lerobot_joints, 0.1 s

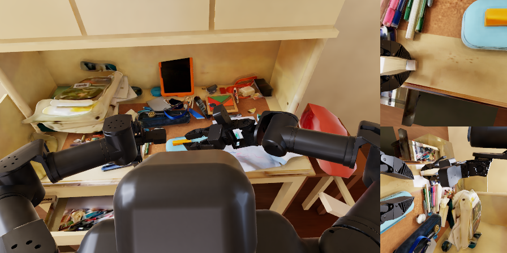R joints 98 -125 -82 -107 -68 8 22, 475 -5 137, 22 88 -42, 97 -24 0, 34. L joints -74 43 -86 -110 -5 74 -75, 453 191 13, 0 0 -100, -99 -14 0, 19. Camera -65 -8 803, 68 -1 -74, -4 -100 -3
{"right_j1.pos": 97.9, "right_j2.pos": -125.3, "right_j3.pos": -81.7, "right_j4.pos": -107.1, "right_j5.pos": -67.6, "right_j6.pos": 7.8, "right_j7.pos": 21.9, "right_grip.pos": 36, "left_j1.pos": -73.7, "left_j2.pos": 43.5, "left_j3.pos": -85.9, "left_j4.pos": -110.1, "left_j5.pos": -4.5, "left_j6.pos": 74.3, "left_j7.pos": -75.5, "left_grip.pos": 20}

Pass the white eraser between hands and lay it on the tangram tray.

{"right_j1.pos": 97.9, "right_j2.pos": -125.3, "right_j3.pos": -81.7, "right_j4.pos": -107.1, "right_j5.pos": -67.6, "right_j6.pos": 7.8, "right_j7.pos": 21.9, "right_grip.pos": 32, "left_j1.pos": -74.0, "left_j2.pos": 43.6, "left_j3.pos": -86.0, "left_j4.pos": -110.2, "left_j5.pos": -4.6, "left_j6.pos": 73.8, "left_j7.pos": -75.7, "left_grip.pos": 0}
